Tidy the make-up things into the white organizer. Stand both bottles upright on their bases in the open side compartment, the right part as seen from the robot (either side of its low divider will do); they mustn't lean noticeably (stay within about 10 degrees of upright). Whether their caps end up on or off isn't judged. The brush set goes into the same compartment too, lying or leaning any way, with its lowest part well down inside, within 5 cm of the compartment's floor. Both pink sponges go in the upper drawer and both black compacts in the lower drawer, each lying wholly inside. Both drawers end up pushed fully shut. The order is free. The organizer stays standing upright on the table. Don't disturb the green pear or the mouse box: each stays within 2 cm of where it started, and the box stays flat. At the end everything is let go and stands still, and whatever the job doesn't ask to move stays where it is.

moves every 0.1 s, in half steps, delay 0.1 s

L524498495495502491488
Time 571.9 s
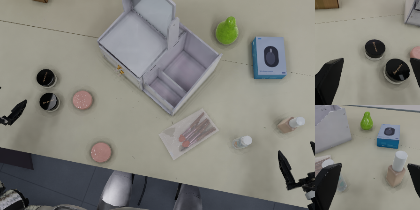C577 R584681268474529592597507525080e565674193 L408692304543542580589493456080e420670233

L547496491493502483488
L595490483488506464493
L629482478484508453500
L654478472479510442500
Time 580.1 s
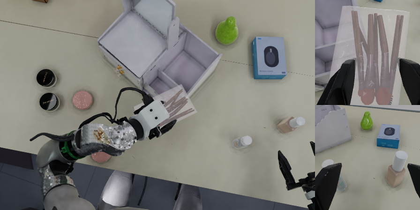C577 R584681268474529592597507525080e565674193 L511689294570552550556504417049e443678261

L500474587513460473490
L497484563510470483490
L497490534508482491490
L497494518505492496490
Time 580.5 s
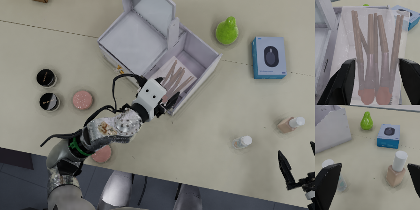C577 R584681268474529592597507525080e565674193 L512685308563538567573500432049e447682260

L498494507
L499494504
L499494502
L499494502
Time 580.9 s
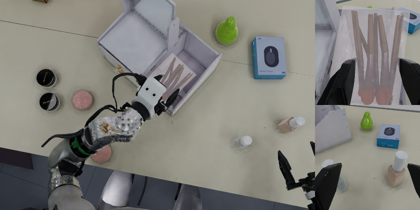C577 R584681268474529592597507525080e565674193 L511685309562537569574500433049e447682260

L499494502
L499496502
hold
hold
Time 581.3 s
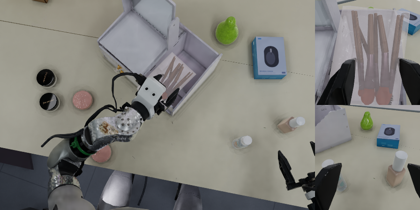C577 R584681268474529592597507525080e565674193 L511684310562536570575500434049e447682260

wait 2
L517498524510500491490
L537496548520498482490
L550500571526498476490
L556500580530498475490
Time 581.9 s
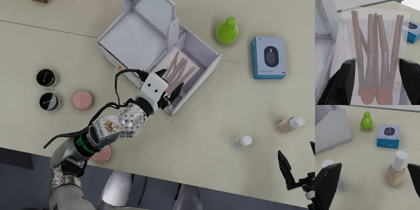C577 R584681268474529592597507525080e565674193 L515684314564527572575499434049e450683261

L548508574528498482490
L541516563521498488490
L532532547510498497490
L531542537501500502490
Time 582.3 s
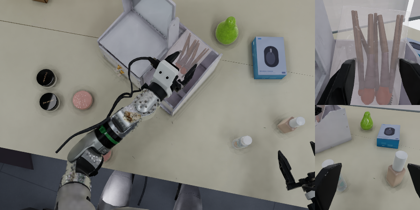C577 R584681268474529592597507525080e565674193 L524685327565509575576499435049e459684262

L521548523495500506490
L512548513495500506490
L507528502
L506510498
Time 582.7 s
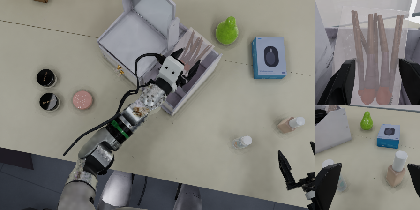C577 R584681268474529592597507525080e565674193 L526693331564512576577499436049e465683263

L507498496
L507498496
L507498496
L507498496
L506498498
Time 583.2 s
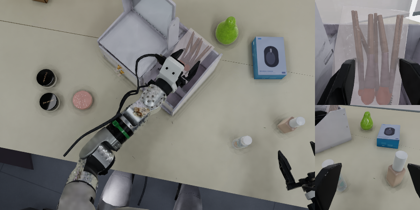C577 R584681268474529592597507525080e565674193 L526693331564512576576500435049e466683263

L506498498
hold
hold
hold
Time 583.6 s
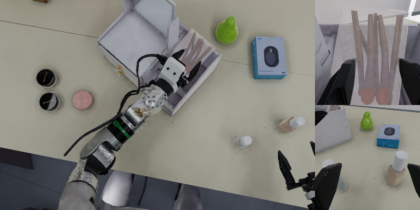C577 R584681268474529592597507525080e565674193 L527693331565512575576500435049e466683263

hold
R477500500499494498466 L500500500500500500514
R455502503499490496466 L500500500500500500509
R426508503499482496479 L491496492500502500507
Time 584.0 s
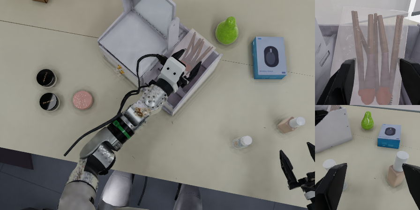C577 R582681268473529592596506526058e564674193 L527693331565511575576500435054e465683263

R410514505499478496500 L483492484
R414518504501478496500 L479488471
R424520503500480494500 L477488465
R447518503498486494500 L472484462
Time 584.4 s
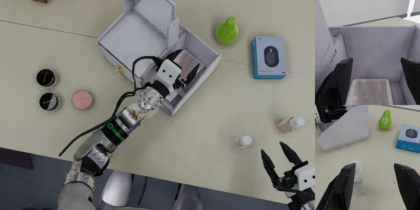C577 R568683269464530588593503537046e562676191 L524691328565511575575501434058e461684262

R459516501499490496500 L469482459
R477512500 L464482454
R487508499 L461480451
R496504501 L454480449498498499500
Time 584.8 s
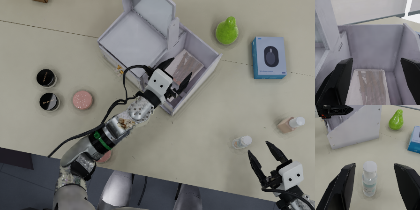C577 R562685269459531586591501542046e560678190 L518689321566512575575501434058e453686258

R496504501 L452478447497496497500
R498504501 L446478443494492493500
R498504501 L441478440490490488500
L424480430484478480500e455516422
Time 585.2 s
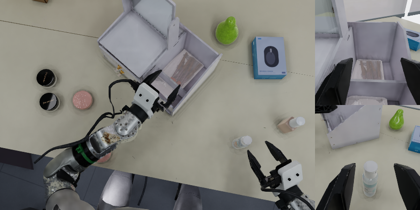C577 R562685269459531586591501542046e560678190 L510686311564512576577498436058e443686251

L411480424478468473500e457516400
L382482451477452478500
L362486483475440486500
L358498535478436504500
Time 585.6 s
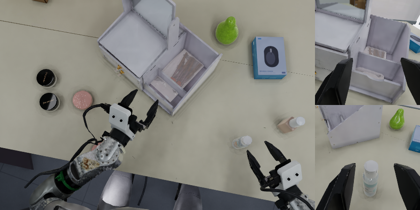C577 R562685269459531586590502543046e560678190 L493684301547516587588480456058e436688238

L367510565480436516500
L369522588481438526500
L370532591477438529500
L383534579477446528500
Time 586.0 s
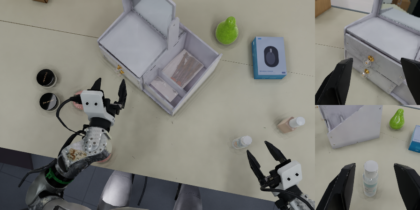C577 R562685269459531586591502542046e560678190 L471683313511525596599485493058e435686242

L396532565478454525500
L419530544483466520500
L437524533487474514500
L461516515492484509500
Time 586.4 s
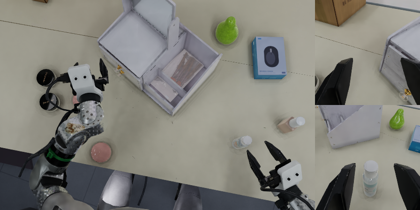C577 R562685269459531586591502542046e560678190 L457686324485533593598497517058e437683250

L474512505496490507500
L485510498497496505500
L489506497
L489506497
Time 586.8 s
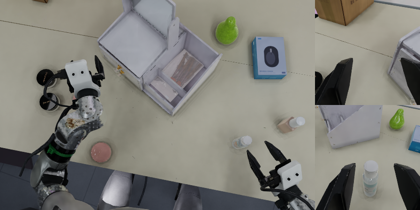C577 R562685269459531586591502542046e560678190 L454687326480534592598499522058e437683251

L489506497
L491504498
L494502500
L496502499
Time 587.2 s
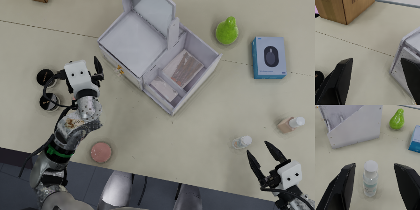C577 R562685269459531586591502542046e560678190 L453687326479535591597500523058e437683251

hold
hold
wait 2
R489528513
R481554526
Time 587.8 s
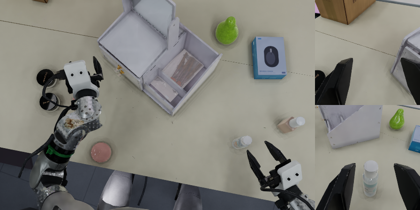C577 R562686269459531586591502542046e560678190 L453687326478535591597500523058e437683251

R478562531
R482552530
R488532518
R495516506
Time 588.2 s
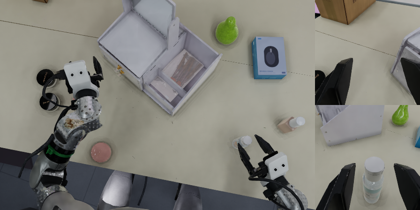C577 R559694274459531586591502542046e557682194 L453687326478535591597500523058e437683251

R498504501
hold
hold
R498500499500498500460
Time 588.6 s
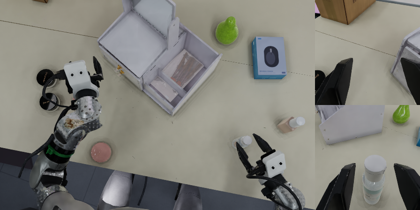C577 R558696275459531586591501542046e557683194 L453687326478535591597500523058e437683251

R498500501500498500460
R500500500500500500468
R500500500500500500478
R500500500499500498478
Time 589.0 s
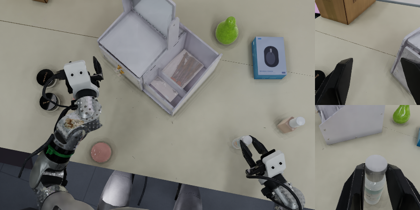C577 R558696275459531586591501542023e557683194 L453687326478535591597500523058e437683251

R499500498500500500478
hold
hold
R490472501505494503490
R480444504508486506490
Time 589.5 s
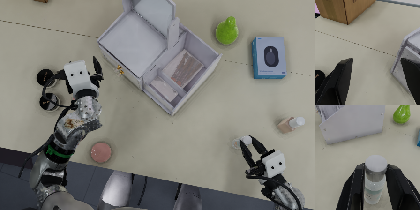C577 R558696275459532586590501543023e558682195 L453687326478535591597500523058e437683251

R448408513521470515490
R426386523531462520490
R395402539527464521490
R379428549518472518490
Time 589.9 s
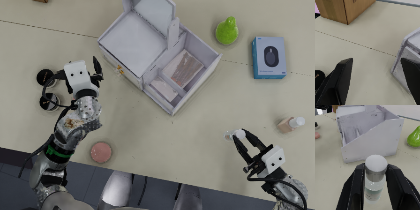C577 R548681278443518580582502558023e560682200 L453687326478535591597500523058e437683251

R363458560506482515490
R362472563501490512490
R362486569493504504490
R367494572486516496490
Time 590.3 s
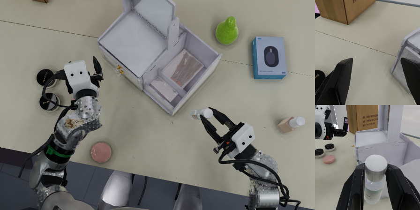C577 R526672289435507576576505565023e556685215 L453687326478535591597500523058e437683251

R379506570479530485490
R391516569475540478490
R417524557474540476490
R436524545476538476490
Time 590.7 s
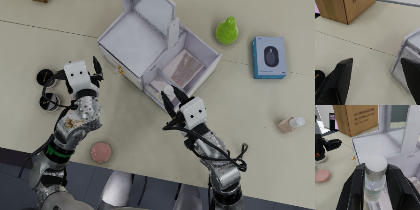C577 R505670302450519584586507550023e542687233 L453687326478535591597500523058e437683251

R463524531482528480490
R471514521489520484490
R484506511497510488490
R485498504
